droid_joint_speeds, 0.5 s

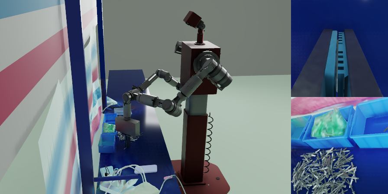R joints 105 -100 53 106 -2 -61 -140, 440 -80 175, 72 52 -45, 24 -81 -54, 74. L joints -132 -86 145 -64 -35 89 85, 472 258 13, 0 0 -100, -77 63 0, 1. Camera 518 1777 866, -9 -93 -34, -100 10 0

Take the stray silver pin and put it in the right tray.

[0.94, -0.11, -0.43, -0.28, 0.51, -0.76, 0.20, 0.00, 0.00, 0.00, 0.00, 0.00, 0.00, 0.00, 0.00, 1.00]
